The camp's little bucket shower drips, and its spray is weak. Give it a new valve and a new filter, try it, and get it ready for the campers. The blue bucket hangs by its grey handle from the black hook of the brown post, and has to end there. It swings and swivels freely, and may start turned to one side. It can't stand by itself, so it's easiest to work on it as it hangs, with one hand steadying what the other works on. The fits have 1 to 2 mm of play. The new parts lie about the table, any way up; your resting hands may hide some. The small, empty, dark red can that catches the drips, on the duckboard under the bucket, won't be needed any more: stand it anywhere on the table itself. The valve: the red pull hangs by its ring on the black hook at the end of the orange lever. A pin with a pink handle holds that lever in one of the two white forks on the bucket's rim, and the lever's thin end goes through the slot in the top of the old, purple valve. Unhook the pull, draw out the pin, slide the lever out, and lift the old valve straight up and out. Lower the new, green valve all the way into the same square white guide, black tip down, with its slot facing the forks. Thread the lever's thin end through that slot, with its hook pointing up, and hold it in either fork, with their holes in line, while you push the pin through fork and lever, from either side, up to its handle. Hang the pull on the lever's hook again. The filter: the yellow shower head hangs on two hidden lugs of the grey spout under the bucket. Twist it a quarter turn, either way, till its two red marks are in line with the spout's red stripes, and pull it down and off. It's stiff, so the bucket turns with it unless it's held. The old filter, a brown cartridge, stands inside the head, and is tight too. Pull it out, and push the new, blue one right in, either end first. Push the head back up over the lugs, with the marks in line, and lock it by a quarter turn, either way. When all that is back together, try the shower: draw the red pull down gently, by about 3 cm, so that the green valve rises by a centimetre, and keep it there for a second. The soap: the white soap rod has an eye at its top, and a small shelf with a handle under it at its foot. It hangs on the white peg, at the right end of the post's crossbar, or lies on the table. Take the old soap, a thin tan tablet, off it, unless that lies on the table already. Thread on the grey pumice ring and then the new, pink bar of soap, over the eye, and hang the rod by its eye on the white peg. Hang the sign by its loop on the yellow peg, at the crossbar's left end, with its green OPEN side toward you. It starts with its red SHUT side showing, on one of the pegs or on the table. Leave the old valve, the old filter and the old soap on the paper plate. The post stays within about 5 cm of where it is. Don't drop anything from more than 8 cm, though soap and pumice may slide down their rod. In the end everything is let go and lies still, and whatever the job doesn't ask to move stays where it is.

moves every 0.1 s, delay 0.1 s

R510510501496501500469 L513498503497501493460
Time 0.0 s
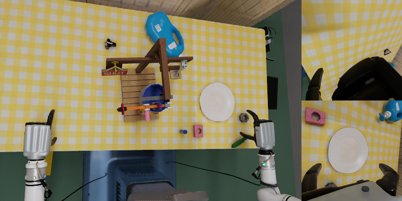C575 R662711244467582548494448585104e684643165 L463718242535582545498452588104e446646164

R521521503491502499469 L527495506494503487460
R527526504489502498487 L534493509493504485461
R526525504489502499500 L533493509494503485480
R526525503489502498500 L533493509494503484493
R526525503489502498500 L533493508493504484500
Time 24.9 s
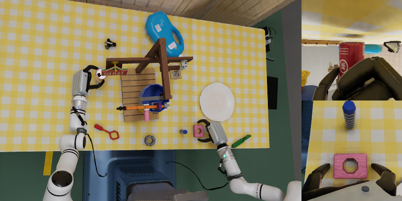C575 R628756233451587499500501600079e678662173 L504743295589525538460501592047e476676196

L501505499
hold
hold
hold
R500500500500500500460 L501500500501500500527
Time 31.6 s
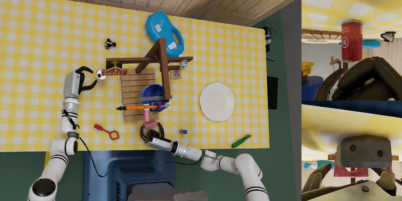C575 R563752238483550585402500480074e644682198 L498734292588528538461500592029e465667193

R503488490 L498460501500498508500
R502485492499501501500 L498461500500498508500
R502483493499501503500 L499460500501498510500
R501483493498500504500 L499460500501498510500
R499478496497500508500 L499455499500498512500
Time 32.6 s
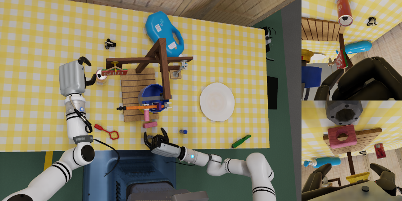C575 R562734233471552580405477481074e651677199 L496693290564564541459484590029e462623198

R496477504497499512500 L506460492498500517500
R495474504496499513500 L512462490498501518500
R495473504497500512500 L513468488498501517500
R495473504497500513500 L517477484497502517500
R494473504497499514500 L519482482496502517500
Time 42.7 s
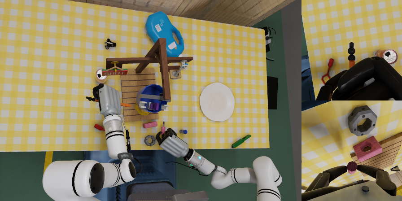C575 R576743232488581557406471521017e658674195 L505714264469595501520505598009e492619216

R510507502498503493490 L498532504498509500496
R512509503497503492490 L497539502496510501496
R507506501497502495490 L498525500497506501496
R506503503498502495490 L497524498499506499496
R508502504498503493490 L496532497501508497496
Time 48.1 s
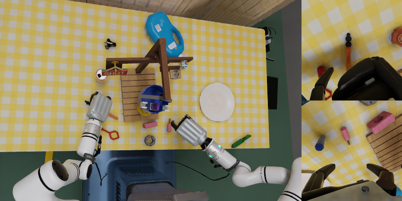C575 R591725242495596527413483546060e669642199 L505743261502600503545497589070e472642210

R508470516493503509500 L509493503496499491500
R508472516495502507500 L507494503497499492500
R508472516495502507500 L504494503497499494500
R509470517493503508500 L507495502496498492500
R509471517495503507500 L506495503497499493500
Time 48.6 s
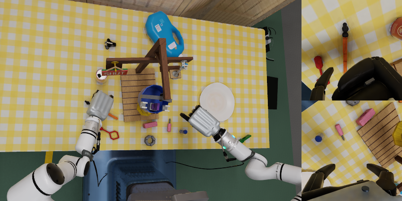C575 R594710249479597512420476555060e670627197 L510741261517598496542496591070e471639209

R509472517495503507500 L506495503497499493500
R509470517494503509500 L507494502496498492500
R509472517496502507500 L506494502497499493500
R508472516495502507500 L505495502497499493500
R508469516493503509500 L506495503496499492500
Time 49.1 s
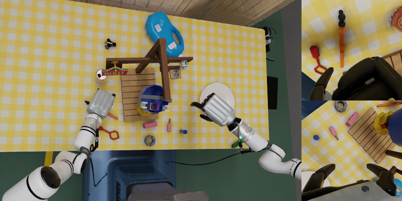C575 R598698256465594502427472562060e669617195 L513739261529595491540497592070e469637208

R509472516495503507500 L506495503497499493500
R509473515495503507500 L505495503497499493500
R509471516493503508500 L507495502496498492500
R509473516495503507500 L505495503497499493500
R508473516495503507500 L506495502497499493500
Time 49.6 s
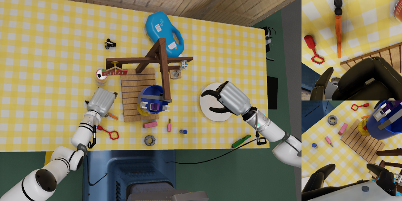C575 R602682265448585491437469572060e666609194 L517736262545588484537498593070e467637206

R508470515493503509500 L506495502496499493500
R508472515495502507500 L506495502497499493500
R508473515494503508500 L506495503497499493500
R508471516493504510500 L507496502496498491500
R507476513495503507500 L506496502497499493500
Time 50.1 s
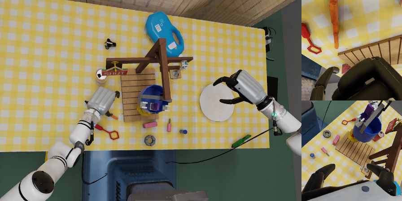C575 R605669271434574483447471579060e663605194 L520734262557580480534499594070e466638205

R504478511494504508500 L507496501496499492500
R502475511491506511500 L510494502495498490500
R500478511491507513500 L510495502495498489500
R497483509492508513500 L510495502495499489500
R492492503491509513500 L510495501495499489500
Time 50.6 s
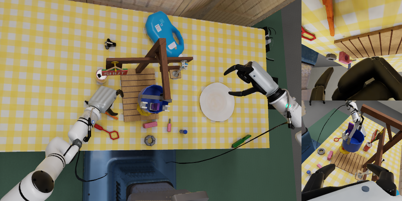C575 R606657277419556481461475589060e662604194 L525732263571566476530502595070e466640205

R488496499491509513500 L510494501495498489500
R484505494491510514500 L510495501495498489500
R481511492491511514500 L510496501495499489500
R477518487491511514500 L509496501495499490500
R475521485492511513500 L509497500495499491500
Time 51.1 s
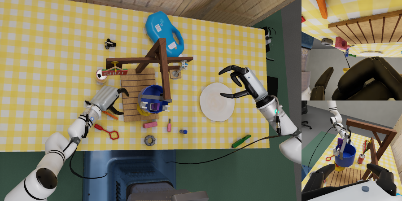C575 R599659276407535490483482597060e663604193 L530729264585546473528505596070e467644205

R481516488493508510500 L507497500497499494500
R482515489494507509500 L507498500497499494500
R479519488496509509500 L507496501496499492500
R476522484494508510500 L507497501497499493500
R477521485494509510500 L507497501497499493500
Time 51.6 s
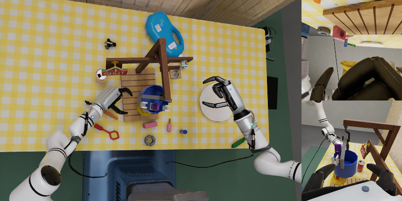C575 R588671268402518503502491600060e663616200 L534727264591531473526509596070e469649206

R478522485495510509500 L507496500496499492500
R477522485494509510500 L507497500497499493500
R477522486494508509500 L507497500496499492500
R477521486495508508500 L507497501496499492500
R479519487496508508500 L506498500497499494500
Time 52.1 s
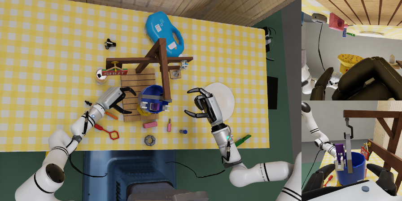C575 R577683261402505518518502598060e657637211 L538725264595515473525512596070e470653206

R487511492497505506500 L504499500498499496500
R488506497498503503500 L505498500498499495500
R487505500499503502500 L506496501497499493500
R485505498499502502500 L506496500497499493500
R489504499 L504498501498499495500
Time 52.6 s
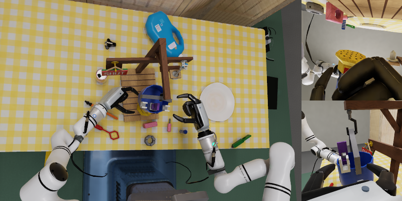C575 R570687258403499525525507597060e649652214 L540724264597503475525514596070e472656206

R491501501 L504498501498499496500
R492500502 L505498501498499496500
R493499502 L504497501498499496500
R493500502 L504497501498499496500
R493500503 L504497501498499496500
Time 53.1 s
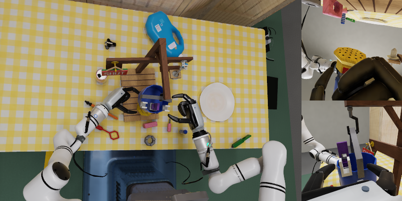C575 R567688259403499525525507597060e645655215 L542723264597496476524516596071e473658206

R493500502 L503497501499500496500
R495499501 L501498502
R498499500 L501500501
hold
hold
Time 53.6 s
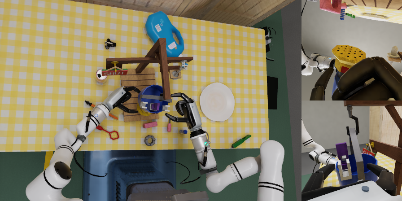C575 R565688259403499525525507597060e644655216 L543722265597492476525516596071e474660206

hold
R500500500500500500472
R500500500500500500472
R500500500500500500489
R500500500500500500493
R500500500500500500493
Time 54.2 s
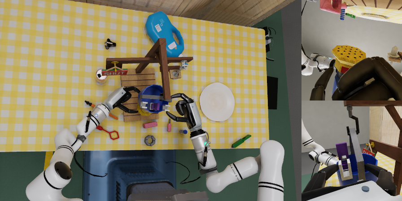C575 R565688259403499525525507597048e645654215 L543722265597492476525516596071e474660206

R500500500500500500493
R501500503500492500490
R502500507500484500490
R504500510501481499490
R503500509501481499490
R502500509501481498490
R502500509501481498490
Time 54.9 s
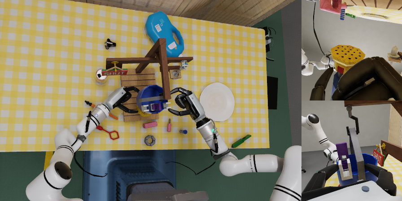C575 R565688263400497497497509600048e655640212 L543722265597492476525516596071e474660206

R501500509502481498490
R500500510503481498490
R500500510503480498490
R499500510503480498490
R497501507504481497490
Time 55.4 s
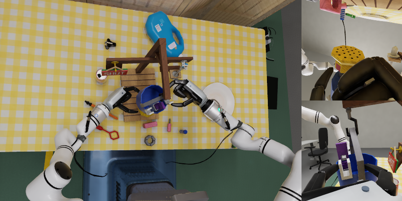C575 R565687268407495464464510593048e657636211 L543722265597492476525516596071e474660206

R496501505504482498490
R497501503503487499490
R496500503503487499490
R496500504501485500490
R496500503502487499490
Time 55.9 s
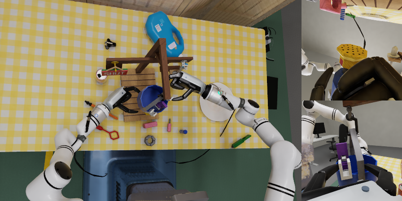C575 R564687272421497439439509579047e643642218 L543722265597492476525516596071e474660206

R497501499502493499504
R498501498
R499501498
R500501498
R500501499
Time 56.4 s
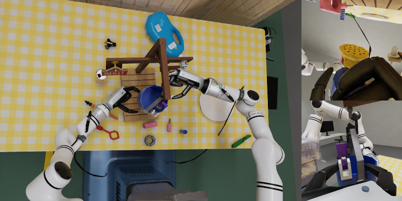C575 R563687272424498435435508575047e637650219 L543722265597492476525516596071e474660206

hold
hold
hold
hold
L511499499500505498500
L520498498500509497500
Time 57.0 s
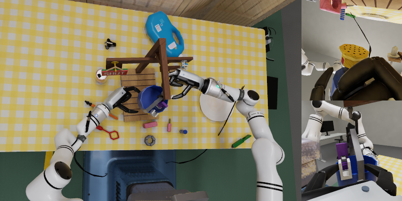C575 R563687272424498435435508575047e637650219 L544722265596490475527516595071e475661207

L518499497501508499500
L514500496501507500500
L513500497500507499500
L513500497501508499500
L511501497501507500500
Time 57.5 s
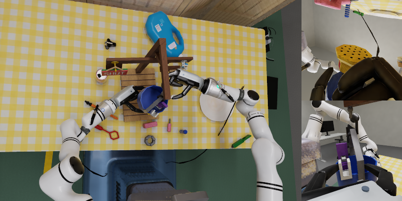C575 R563687272424498434435508575047e637650219 L552721264592488463539515591071e482664209

L507501497501504500500
L506501497500504500500
L506500497500506500500
L507500496501507501500
L507501495501507501500
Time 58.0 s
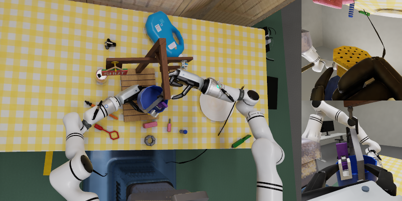C575 R563687272425498434435508575047e637650219 L556721263588488453548514587071e488669209

L505501496500506501500
L503501497500504501500
L502501498
L501501499
hold
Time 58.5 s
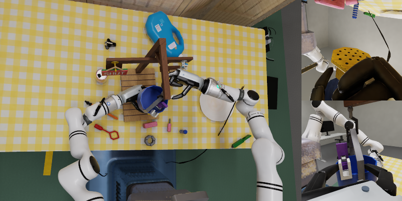C575 R563687272425498434435508575047e637650219 L557720263585489449552514584071e492673208

hold
hold
hold
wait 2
L500501499500500500460
L500500499500500500460
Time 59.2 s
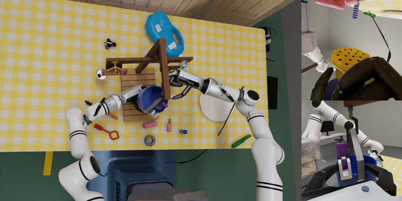C575 R563687272425498434435508575047e637650219 L557721263585489449553514584064e492673208

L499500500500499500460
L499500501500499500460
L500500501500500500460e502504498
R502500497500507500500 L499500500500494499490e486484505
R503500494500514500500 L498500497500487498490
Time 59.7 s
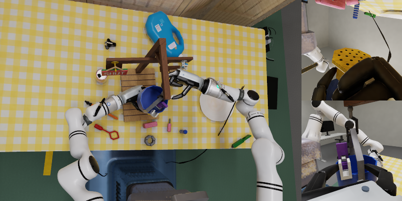C575 R563687271423500437437506577047e640647218 L557721263587490451550512586058e489671208

R504500492498518500500 L498500494497485498490
R503500492497518501500 L497500495496485498490
R503500492497518501500 L497500495497485497490
R502500492497518501500 L497500495497485497490
R502500492496517502500 L498500494497485497490
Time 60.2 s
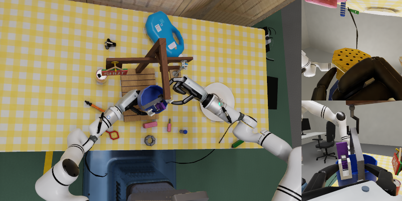C575 R565687268408501460460504592047e656637212 L556721261596487474528512595058e477664206

R502500492496517502500 L498500494497486497490
R501500492496518502500 L498500495496486497490
R501500492495518503500 L498500495497485497490
R501500492496517504500 L498500495497486497490
R499500492497516503500 L499500495497487497490
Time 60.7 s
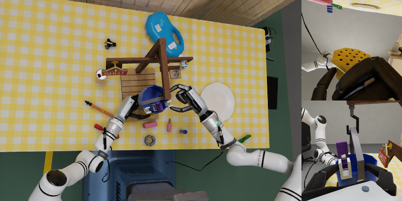C575 R566688264401501489489505599047e662642207 L554721259599484500503513599058e471669198

R499499495498511502500 L500500497498491498490
R499499495498511502500 L500500497498491497490
R498499494499513502500 L499499497498489498490
R498499495498511502500 L500498497498491498490
R500499499498505502500 L501497499499496498490
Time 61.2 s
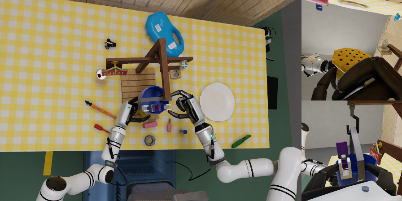C575 R565688260401500511511506599047e657651209 L552722258597483519484517597058e471676192

L502497499
L502497500
L502497500
L502497500
L502497500
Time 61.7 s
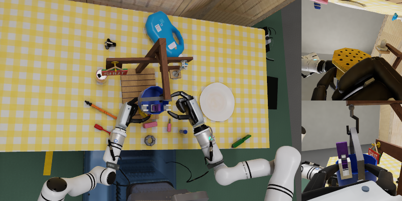C575 R565688260401499513513507599047e656653210 L552722258596482521482517597058e471677191

L502497500
L502497500
L502498500
L501498500
hold
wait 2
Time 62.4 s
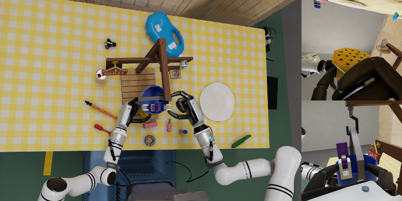C575 R565688260401498513513508599047e656653210 L553721258596482521482517597058e471677191

hold
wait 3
L500505500
L501509500
L501513499
L500514499
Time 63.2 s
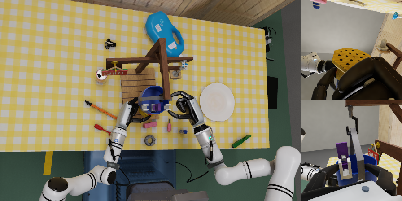C575 R565688260401498513513508599047e656653210 L553722258596481521482517597058e472678191

L500516500500505500490
L500517500500508501490
L499516500501509503490
L498510500500505502490
L498509501500504502490
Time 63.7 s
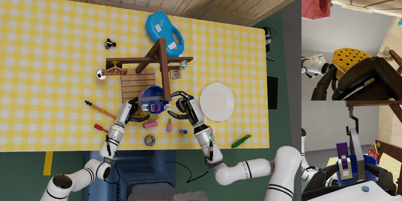C575 R565688260401498513513508599047e656653210 L553728258597480511492517598058e474678193

L499509500500505501490
L498510501501505502490
L499510500500505502490
L500510500500505501490
L499508500500504501490
